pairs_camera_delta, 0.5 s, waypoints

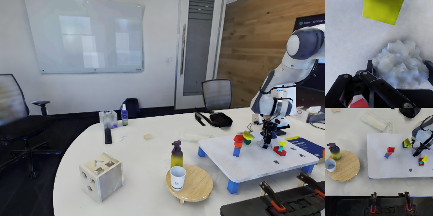R 629 228 1042, -6 95 32, 45 -26 86, 77. Camera 662, 3 -94 -34

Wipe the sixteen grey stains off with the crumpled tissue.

position x=-19 y=+5 z=-9 rotation rx=-0.3 ry=+0.3 rz=+0.4 grip=-40
